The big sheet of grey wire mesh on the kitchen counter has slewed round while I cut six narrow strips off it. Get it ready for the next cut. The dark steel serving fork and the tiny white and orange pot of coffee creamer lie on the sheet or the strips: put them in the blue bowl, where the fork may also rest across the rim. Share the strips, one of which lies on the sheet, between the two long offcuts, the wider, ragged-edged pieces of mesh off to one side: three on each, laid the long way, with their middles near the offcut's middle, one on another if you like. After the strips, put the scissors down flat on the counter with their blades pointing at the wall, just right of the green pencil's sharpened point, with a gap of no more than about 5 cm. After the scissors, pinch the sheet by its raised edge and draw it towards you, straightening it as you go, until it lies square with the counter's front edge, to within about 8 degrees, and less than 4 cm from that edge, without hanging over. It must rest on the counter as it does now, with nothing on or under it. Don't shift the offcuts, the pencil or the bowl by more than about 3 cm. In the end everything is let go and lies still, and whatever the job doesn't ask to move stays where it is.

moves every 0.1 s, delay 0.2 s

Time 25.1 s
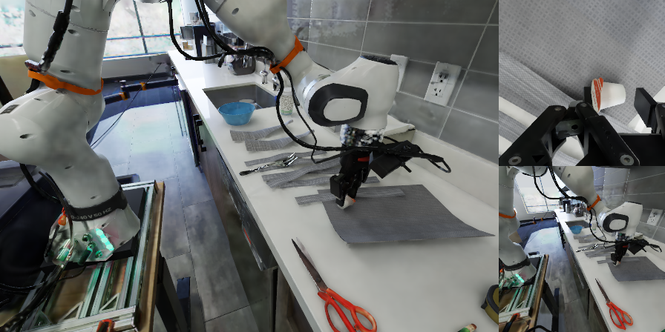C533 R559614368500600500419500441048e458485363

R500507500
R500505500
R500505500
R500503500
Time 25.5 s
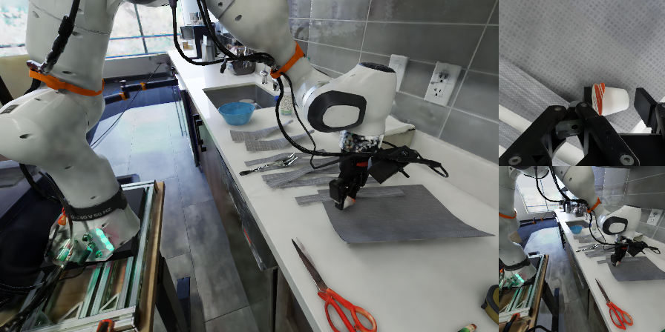C533 R559617368500600500419500441048e459486363

hold
hold
hold
hold
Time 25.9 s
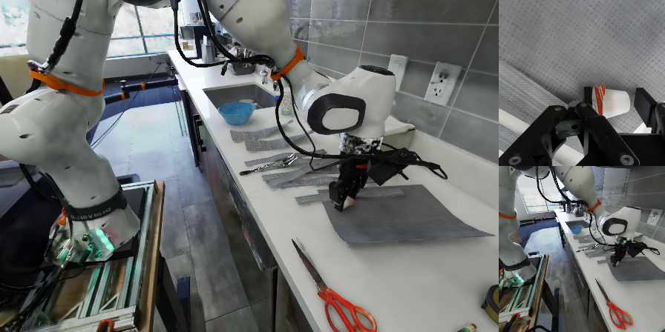C533 R559618368500600500419500441048e460487363

R500499501500500500460
R500499501500500500460
R500499501500500500460
R500499500500500500465
R499499500500500501471
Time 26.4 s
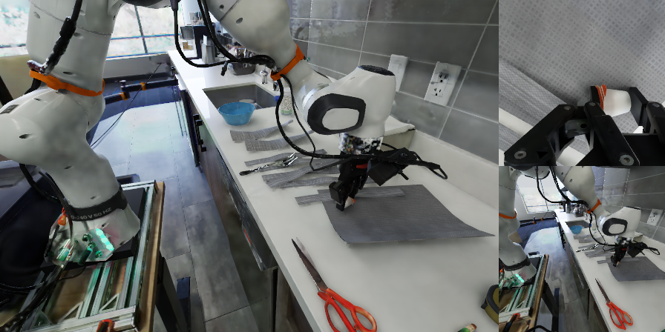C533 R559618368500600500419500441032e460487363

R499499500500500501471
R499499500500500501471
hold
R499488500
R499478500
R497465502
R494455504
